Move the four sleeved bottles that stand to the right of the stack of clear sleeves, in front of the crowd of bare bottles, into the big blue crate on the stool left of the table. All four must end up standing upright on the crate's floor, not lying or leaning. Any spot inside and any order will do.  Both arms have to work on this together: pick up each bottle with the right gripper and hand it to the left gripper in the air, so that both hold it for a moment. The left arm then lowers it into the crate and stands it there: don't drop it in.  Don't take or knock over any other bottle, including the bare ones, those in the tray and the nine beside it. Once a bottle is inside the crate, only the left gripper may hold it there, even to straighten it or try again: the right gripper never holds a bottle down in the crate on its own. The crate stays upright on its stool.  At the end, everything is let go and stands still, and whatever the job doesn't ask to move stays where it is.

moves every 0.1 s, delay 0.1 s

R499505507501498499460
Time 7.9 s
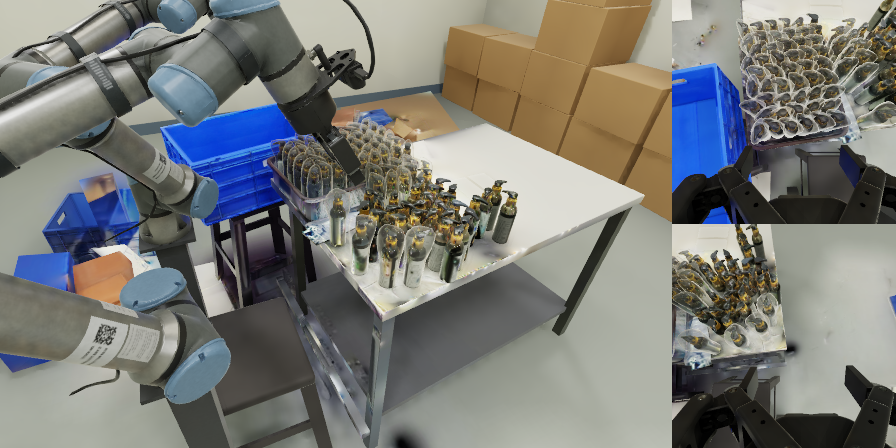C537 R501588403546587518538499407088 L444591549544588516538498407088

R498510513501496499460
R495524531503490497460
R493533543504486496475
R491543556505482495491
R491544558505481495500
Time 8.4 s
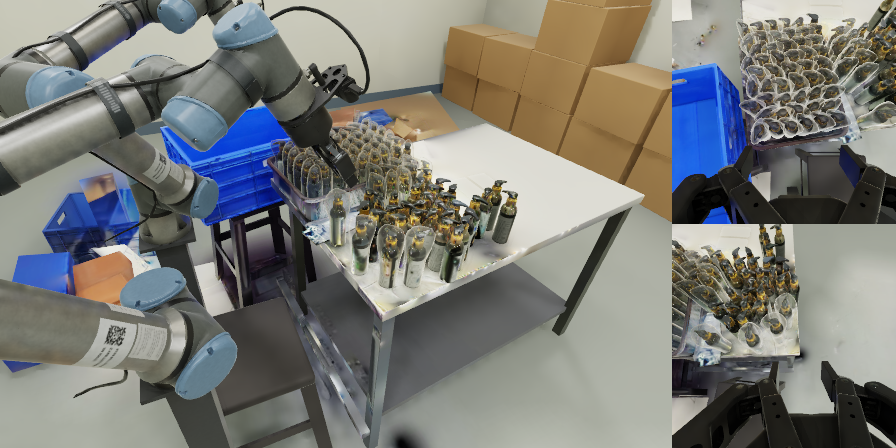C537 R499597415546584527549501413045 L444591549544588516538498407088

R490546560506481495500
R490547560506481495500
R490547561506481495500
R490547561505480495500
R489547561505480495500
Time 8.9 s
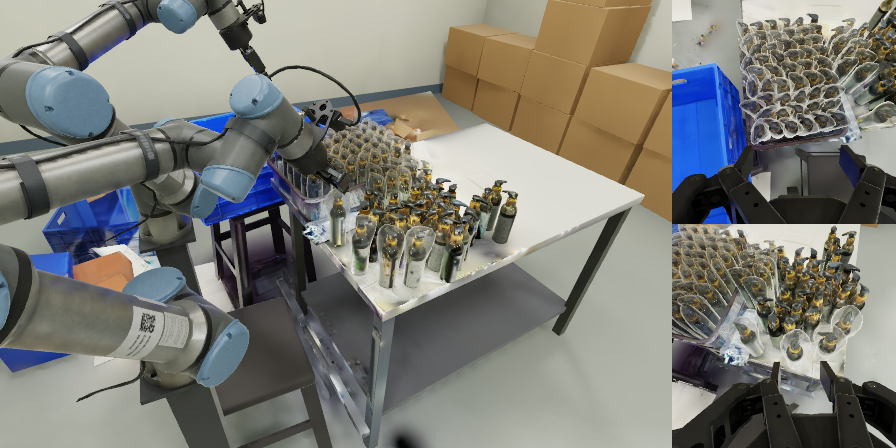C537 R495618442542577548573503432043 L444591549544588516538498407088

R489548560505480495500
R490546557505482495500
R491543553505483495500
R493531539504487496500
R495522527503491498500
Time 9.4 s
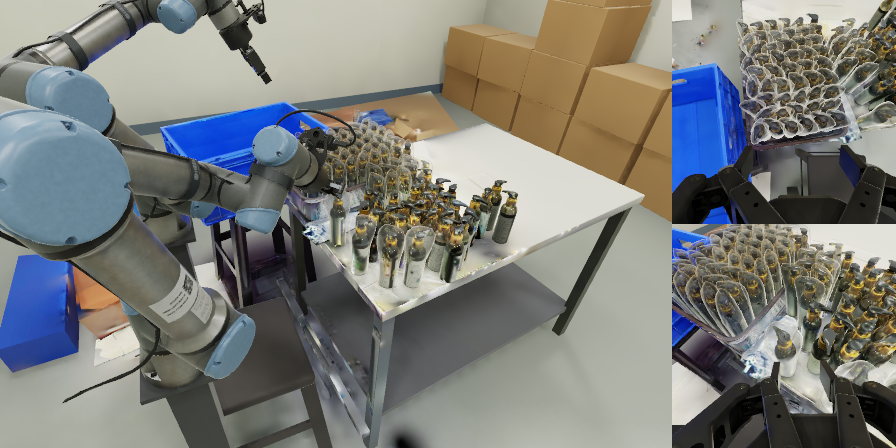C537 R491637468531570564590501456043 L444591549544588516538498407088

R498509512501496499500
R499505505
hold
hold
hold
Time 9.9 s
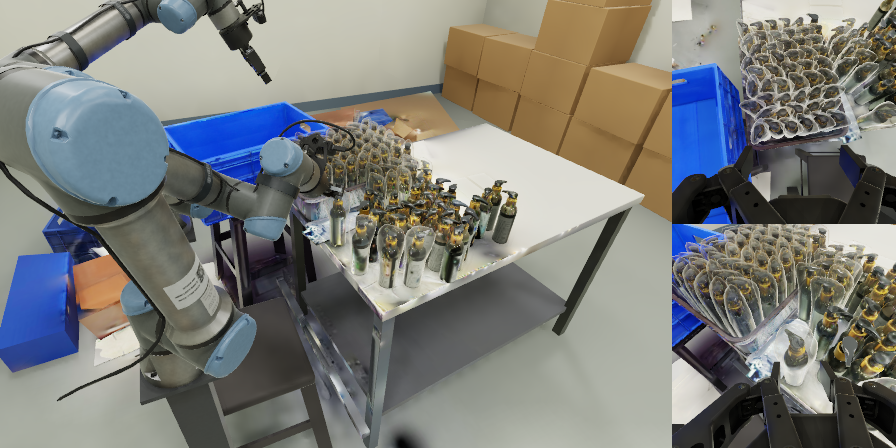C537 R490641473529568567592500461043 L444591549544588516538498407088

R502505504
R504509509
R509520519
R512526527
R513529528
R511524524
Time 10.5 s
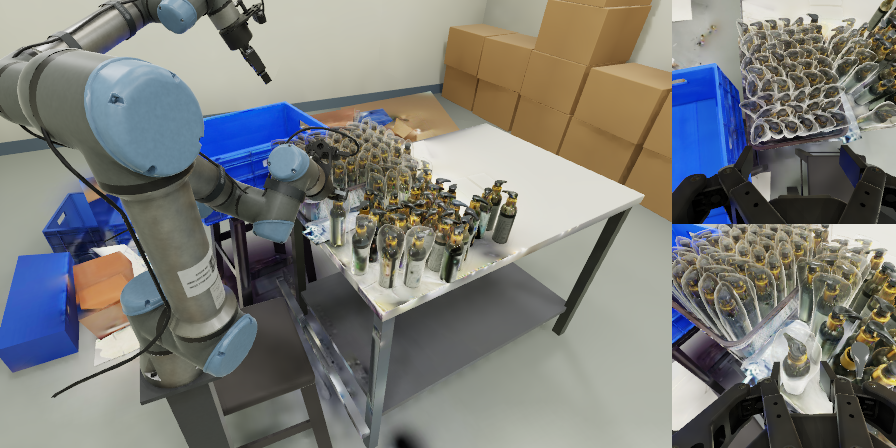C537 R493649480529568567592500461043 L444591549544588516538498407088

R509518518
R507515515
R505512512
R504511511
R503507507500500500460
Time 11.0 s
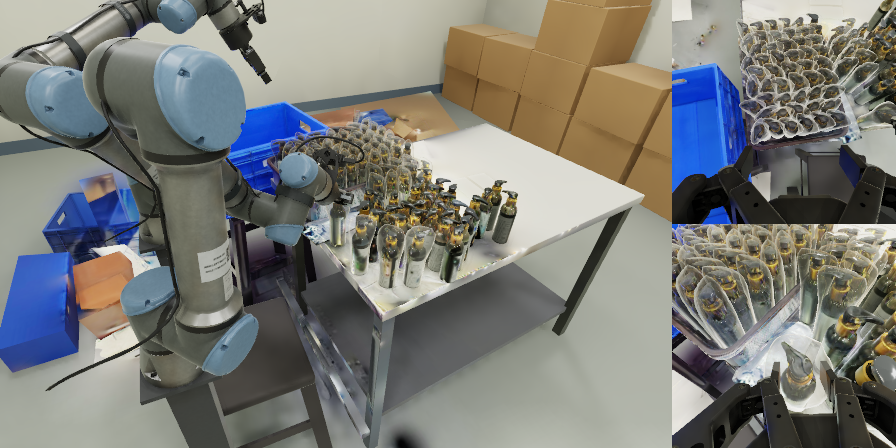C537 R497656487529568567592500461043 L444591549544588516538498407088

R502503504500500500460
R501500501500500500460
R500500501500500500475
R500500500500500500477
R500500500500500500477
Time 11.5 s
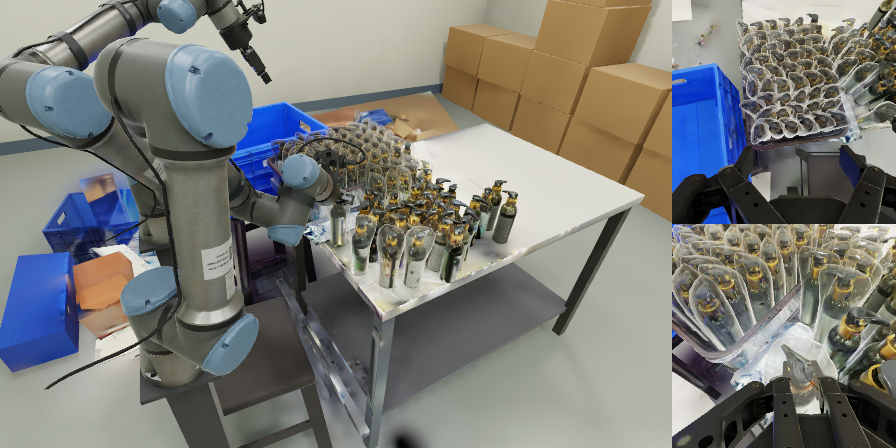C537 R497658488529568567592500461023 L444591549544588516538498407088

R500492500500500500477 L501501500500504499476
R500484500 L503502500499508499476
R500464501 L506506499499517497478
R500452501 L509508499498524495495
R499434500 L510509500498531493500
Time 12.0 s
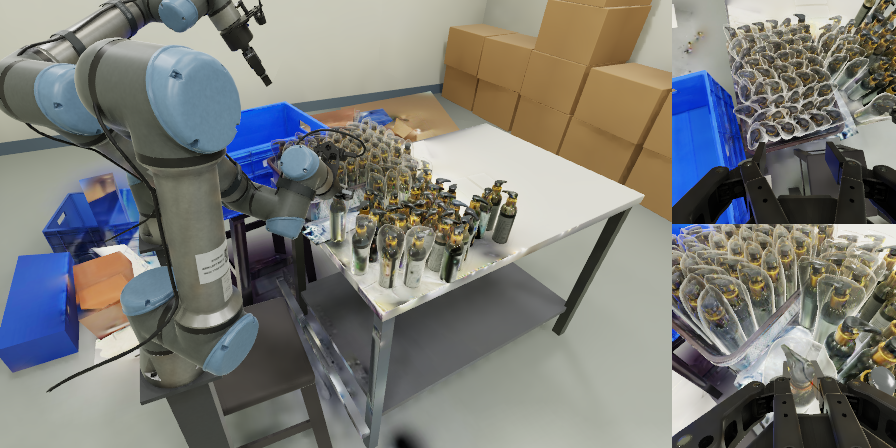C537 R497650488528569567592500461023 L445593549547588509525497403064

R499428500 L511510500497533493500
R499421500 L511510500498534493500
R499422500 L511510499497534493500
R493425507 L511510500497534493500
R488429515500498500490 L511509500497535494500
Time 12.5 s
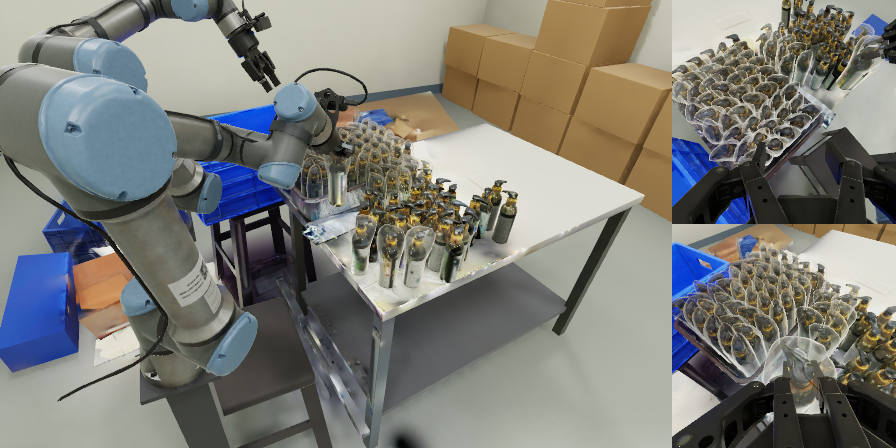C537 R497618488529569567592500461023 L450597549554582478473493404064

R474451536500487500490 L511510500498535493500
R465471550501476500490 L510510499498535493500
R456494562501470500490 L510511499498534493500
R456501562500472500490 L510510499498534494500
R456506563499473500490 L509510500498532494500
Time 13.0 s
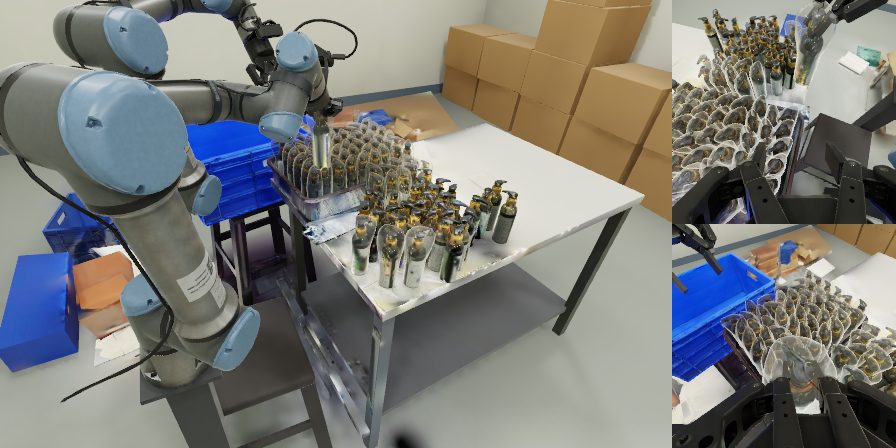C537 R483601507509568573599500488023 L455602548542575449426495433064

R456506564500474500490 L508509500497531494500
R458505561500475500490 L506507500498523495500
R460506557500476500490 L505504500499516497500
R471504541500482500490 L502502500500506499500
R480503528500488501490
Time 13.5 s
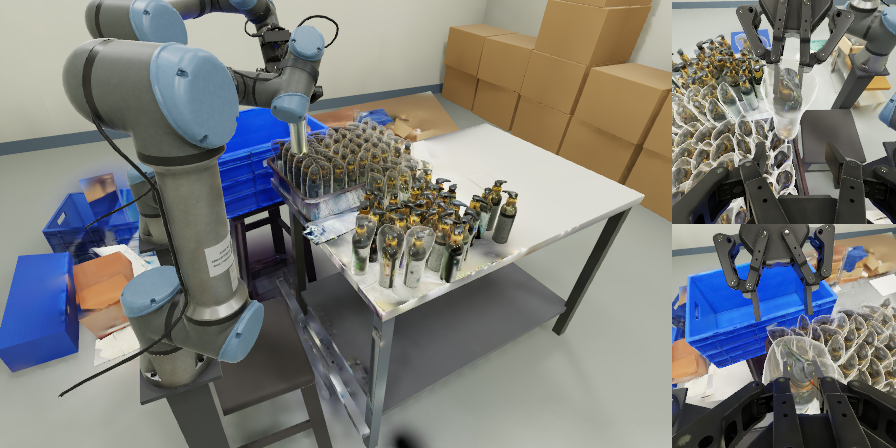C537 R465604534481568570596500527023 L458605548525571434406500465064

R491501512500495500490
R496500506
hold
hold
hold
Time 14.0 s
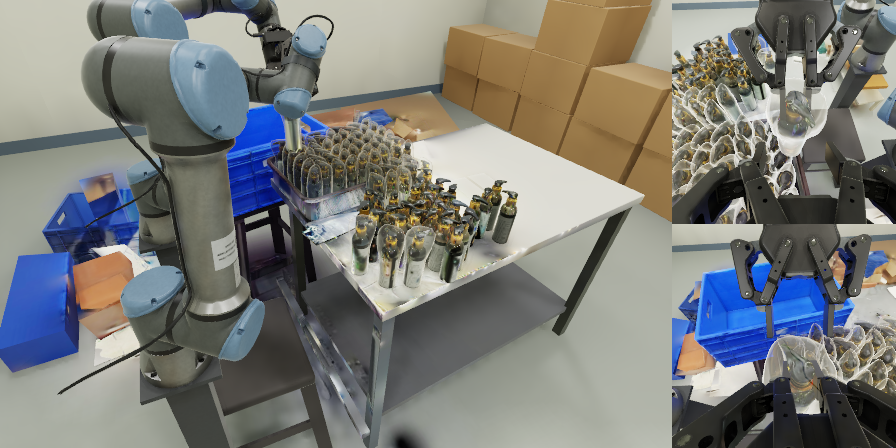C537 R461605539475568569594500534023 L458605548524571434406500466064

L502505495
L504510490
L507521480
L510528473
L510528473
L508522478
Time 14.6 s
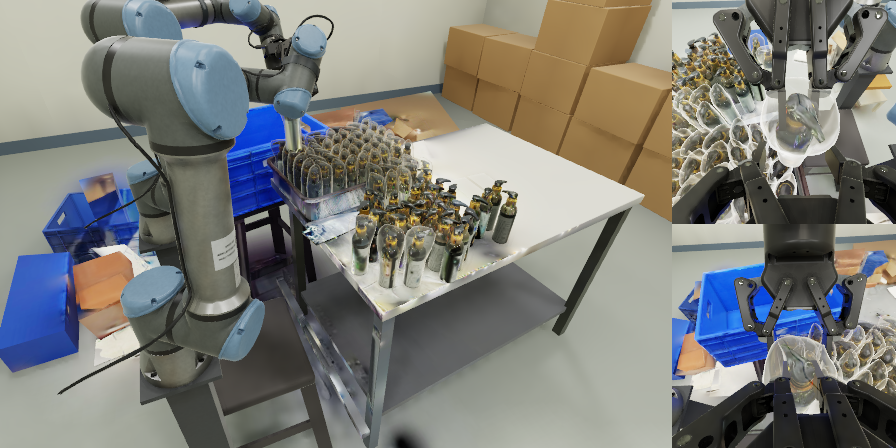C537 R461605539475568569594500534023 L460613541524571434406500466064

L505516485
L505514487
L503508492500501500460
L502503496500501500460
L500500499500500500460
